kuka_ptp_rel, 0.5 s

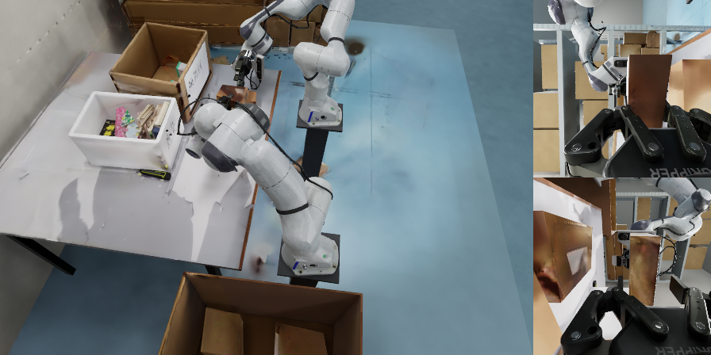R joints 71 -57 -107 -148 28 119 -43, 377 -315 210, 6 100 -2, 0 2 100, 69. L joints -14 38 -28 -112 -100 116 60, 382 -215 210, -26 -96 0, 0 0 -100, 43. Camera 59 884 1256, 8 -55 -83, -99 -14 0

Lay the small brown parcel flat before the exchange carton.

R: PTP_REL {A1 2.70, A2 -0.76, A3 -0.19, A4 -0.50, A5 1.45, A6 2.28, A7 -0.37}
R: GRIP(69.4)
L: GRIP(4.0)
